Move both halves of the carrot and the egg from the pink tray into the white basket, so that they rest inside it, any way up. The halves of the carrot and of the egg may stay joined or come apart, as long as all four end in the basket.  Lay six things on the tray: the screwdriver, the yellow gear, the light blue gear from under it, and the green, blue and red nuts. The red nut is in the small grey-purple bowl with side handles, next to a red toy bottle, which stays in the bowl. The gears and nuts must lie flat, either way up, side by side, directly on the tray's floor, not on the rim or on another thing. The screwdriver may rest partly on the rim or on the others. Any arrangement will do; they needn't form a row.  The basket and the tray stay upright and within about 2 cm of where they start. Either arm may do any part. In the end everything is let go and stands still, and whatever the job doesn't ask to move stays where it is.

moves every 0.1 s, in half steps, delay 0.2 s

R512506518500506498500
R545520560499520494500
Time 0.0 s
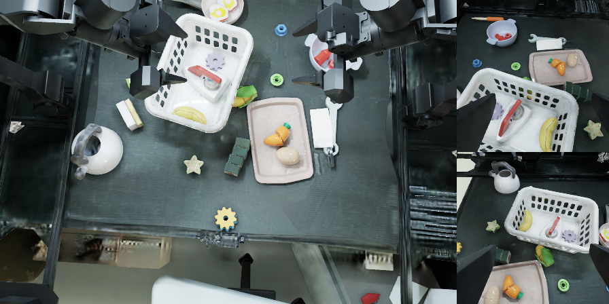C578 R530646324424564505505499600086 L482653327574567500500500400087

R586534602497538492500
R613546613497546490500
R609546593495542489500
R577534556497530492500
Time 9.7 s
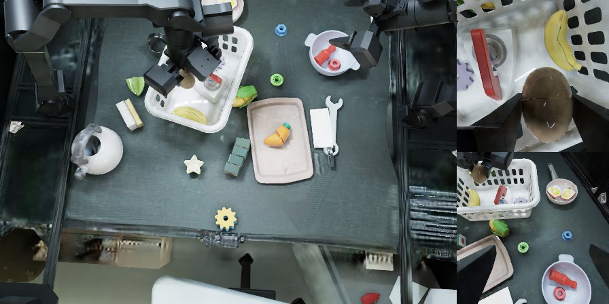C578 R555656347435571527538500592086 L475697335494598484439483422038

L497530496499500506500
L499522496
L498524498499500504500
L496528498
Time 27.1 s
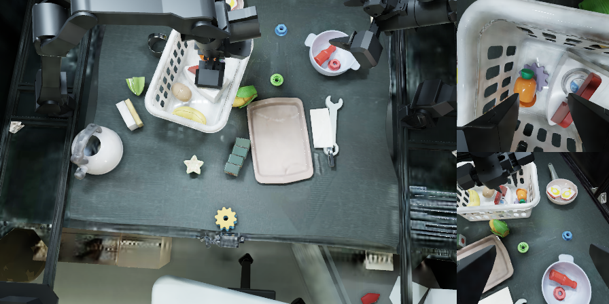C578 R555656347435571527538500592086 L495695349510597523489524403057

L500442450503498490500
L499450458501498492500
L499458464501500492500
L499476480
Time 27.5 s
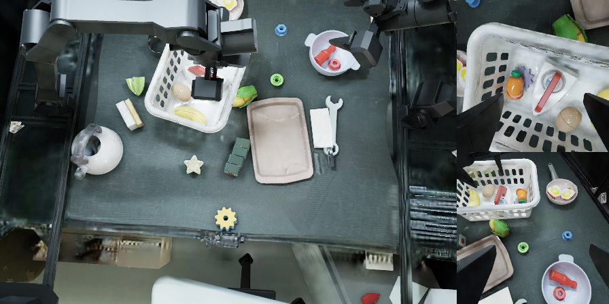C578 R555656347435571527538500592086 L495683338517596524491526404073

L501492494
hold
hold
hold
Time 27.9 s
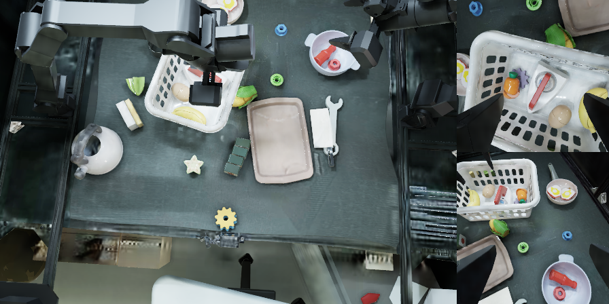C578 R555656347435571527538500592086 L495680336519595525491527404073

L508508483498506502500
L526530439492522499500
L546556379482546498500
L551578321474568497500
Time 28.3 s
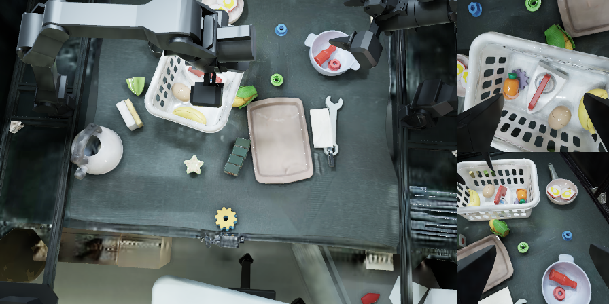C578 R555656347435571527538500592086 L497682332520595523487525404073

L540590283470580496500
L514592264470586494500
L487588267470584494500
L466574292472576494500
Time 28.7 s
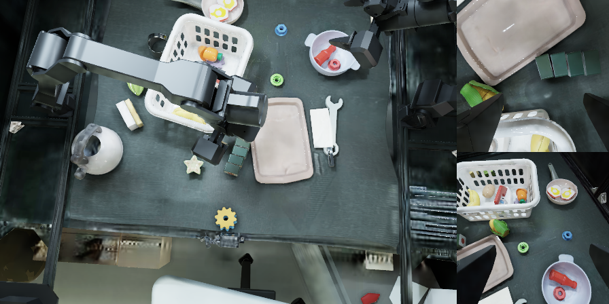C578 R555656347435571527538500592086 L505699291526596490440508420073

L458558337478560495500
L470534403486538496500
L487514462494516499500
L499502496
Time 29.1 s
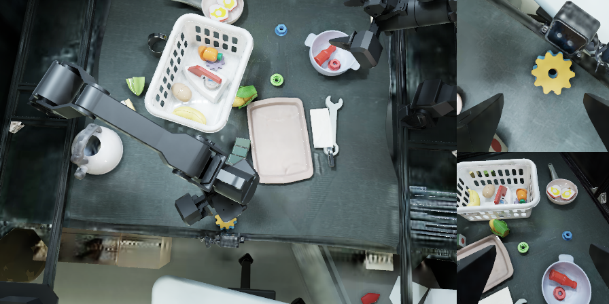C578 R555656347435571527538500592086 L498711257519592465412500452073

hold
hold
hold
hold
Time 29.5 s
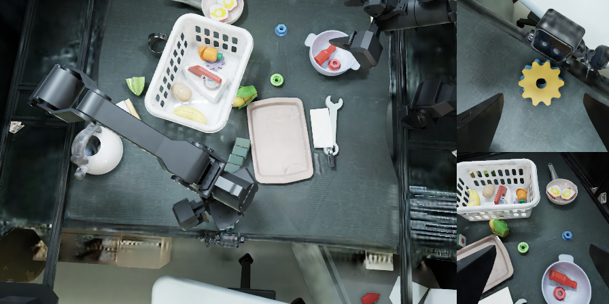C578 R555656347435571527538500592086 L498712257519592464412500453073

L503512494
L505522491
L505528491
L503524492
L505520493
L505522495
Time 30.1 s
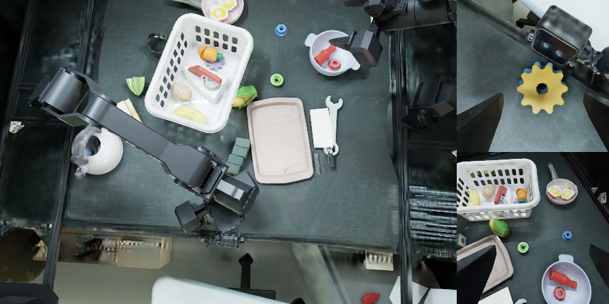C578 R555656347435571527538500592086 L498716256519591464412500453073

L503516492
L503514494
L502510496
L504506499
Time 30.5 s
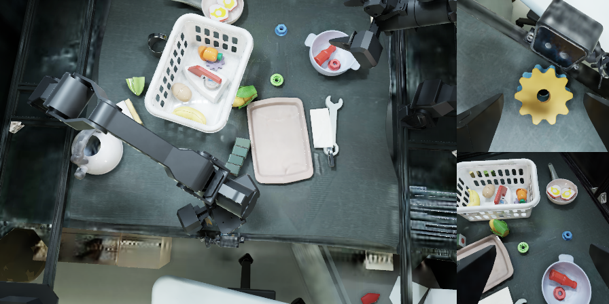C578 R555656347435571527538500592086 L499720254518592464412499453073

L500502498500500498467
L500500500500500498467
L502500502500498500482
L500500502500498500492
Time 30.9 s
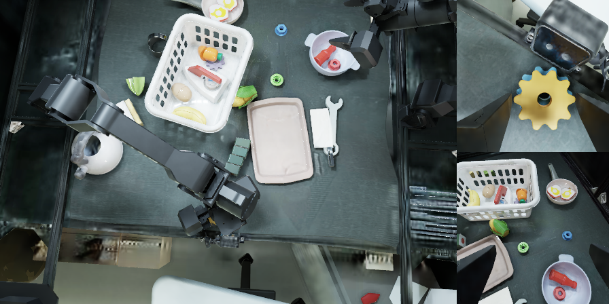C578 R555656347435571527538500592086 L499721254519592465412500453049

L500500500500500500492
L498502500500500500492
L500494502
L498492504
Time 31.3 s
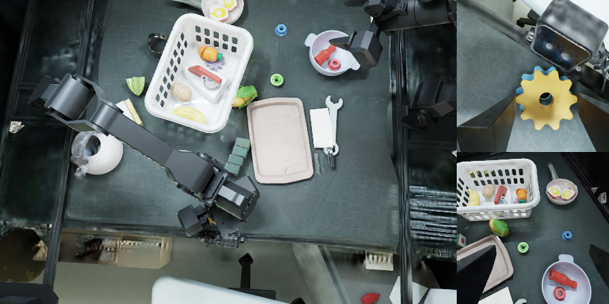C578 R555656347435571527538500592086 L499721254519592465412500453049

L495478507
L492468513
L490460519
L489452521
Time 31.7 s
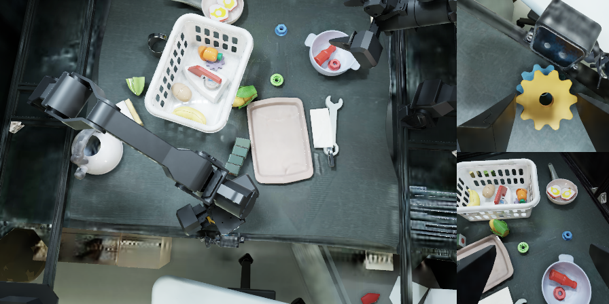C578 R555656347435571527538500592086 L498717255519591465412500452049

L490456519
L492460517
L497476510
L498492502
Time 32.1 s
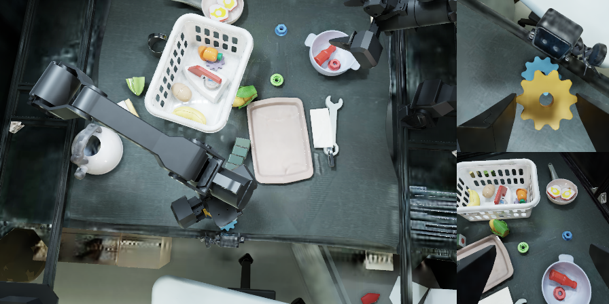C578 R555656347435571527538500592086 L497708259519591465412500452049

hold
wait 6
L524502519500488502490
L578512566500460502490
L635524630500428500490
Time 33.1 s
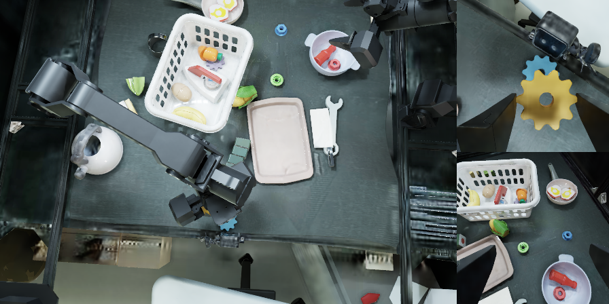C578 R555656347435571527538500592086 L497707260520591465413500451049

L655534677500410500490
L634534680498414500490
L584524628498442500490
L533510555500476500490
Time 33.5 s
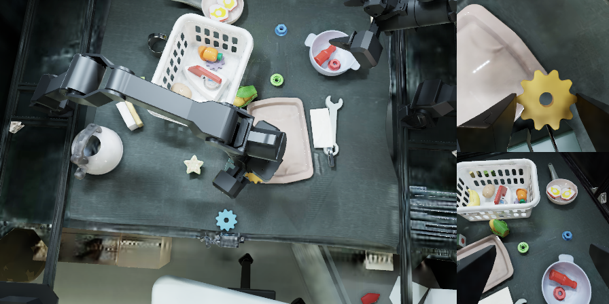C578 R555656347435571527538500592086 L524714291535592481452500412049

L505502507
L501498496
hold
hold
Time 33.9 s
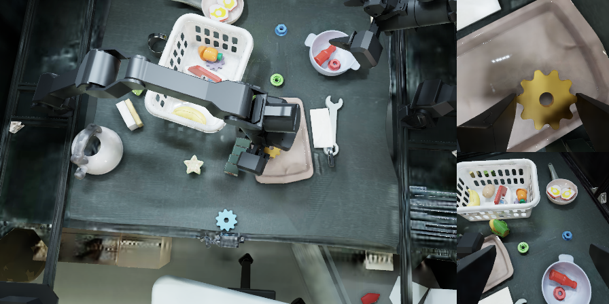C578 R555656347435571527538500592086 L528715297537592484461500408049

hold
L502512502
L504524501
L500522500
L500518502
L500518500
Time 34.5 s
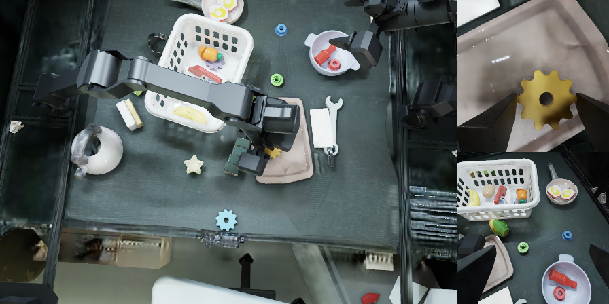C578 R555656347435571527538500592086 L529718298537592485462500408049

L500518500
L498518500
L500510500
L500506500
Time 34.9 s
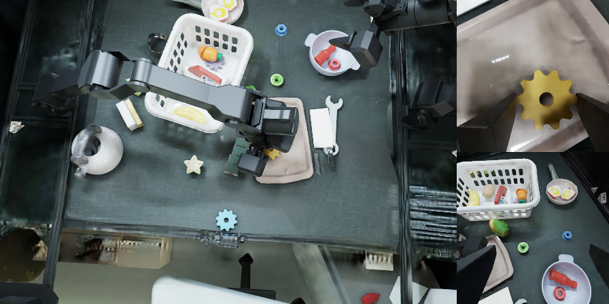C578 R555656347435571527538500592086 L529721298537592485462500408049

L500504500500500500516
L500502500500500500516
L500502500500500500511
hold
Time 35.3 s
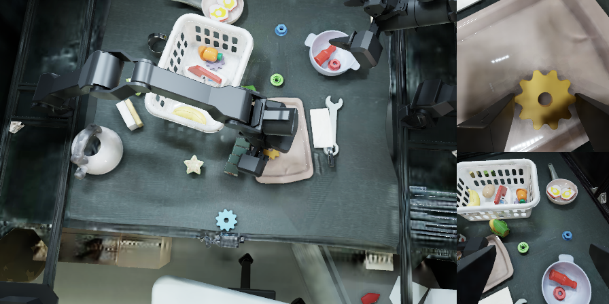C578 R555656347435571527538500592086 L529722298537592485462500408067

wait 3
L498496500
L496492501
L489476505
L483460508
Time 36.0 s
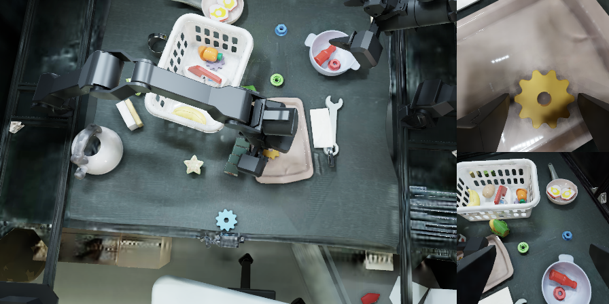C578 R555656347435571527538500592086 L528721298537592485462500408062

L477448509500500500511
L474440511500500500511
L475444509
L479452509
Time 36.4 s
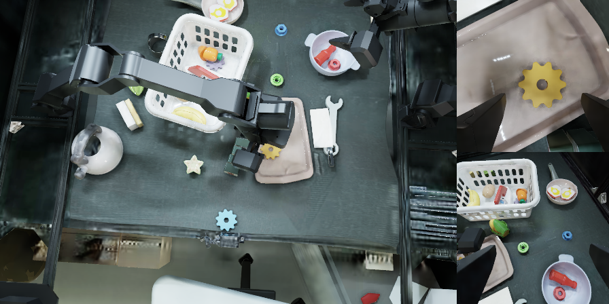C578 R555656347435571527538500592086 L524712300537592485462500408075

L487474504
L496490501
hold
hold
